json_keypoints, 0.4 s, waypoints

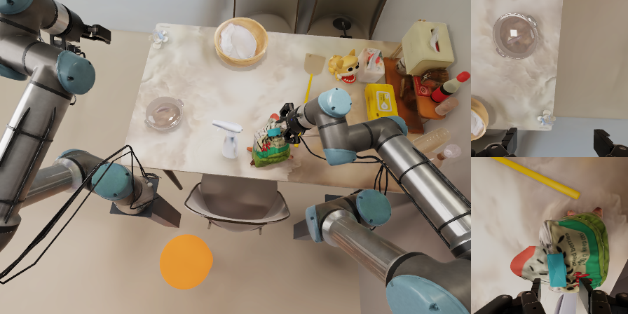R 255 -118 204, 19 31 -93, -93 -26 -27, 48. L 377 488 434, 48 1 -88, -3 100 0, 88. Camera -194 12 1069, 35 2 -94, 10 -100 1
{"right": {"points": [232.7, -155.7, 315.9, 286.7, -109.2, 213.4, 223.4, -126.7, 194.9]}, "left": {"points": [319.0, 486.1, 538.8, 375.1, 541.6, 433.6, 378.6, 434.1, 433.7]}}

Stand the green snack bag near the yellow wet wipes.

{"right": {"points": [247.9, -141.0, 263.4, 298.2, -90.8, 161.0, 236.4, -112.9, 142.4]}}
